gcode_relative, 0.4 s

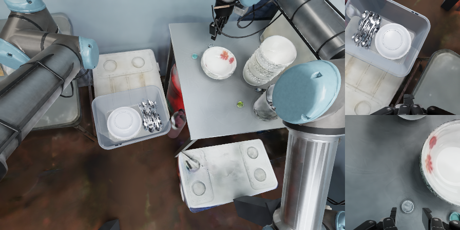R 809 -321 84, -11 -9 -99, -62 78 0, 42. L 730 312 44, 0 0 -100, -50 87 0, 0. Camera 259 88 701, 31 -18 -93, -22 -97 11

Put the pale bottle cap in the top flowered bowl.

T1 G91 G1 X1.2 Y0.0 Z-51.1 A0.0 B0.0 C0.0 S42.0
T2 G91 G1 X0.0 Y0.0 Z0.0 A0.0 B0.0 C0.0 S0.0
